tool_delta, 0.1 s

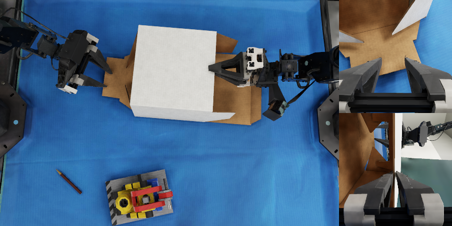R 122 664 244, -100 10 1, -10 -100 -2, 3. L -150 751 249, 73 63 -26, -34 1 -94, 33. Camera 789, 2 98 20, 100 -2 0

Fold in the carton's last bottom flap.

R496496500501499500497 L493503483494499505483
